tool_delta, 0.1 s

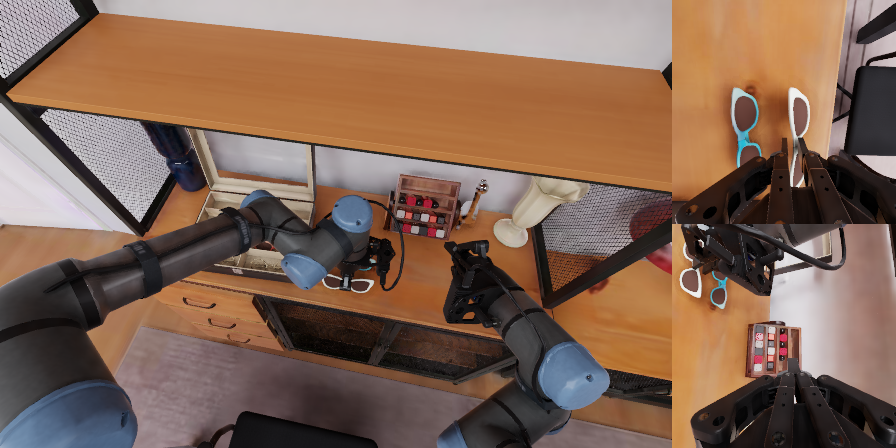R 238 590 317, -22 44 87, 6 -88 46, 0. L 30 803 339, 0 100 0, -14 0 -99, 14. Camera 855, 0 85 53, 100 0 0

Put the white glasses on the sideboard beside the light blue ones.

R500500500500500500499 L500501505500500500486
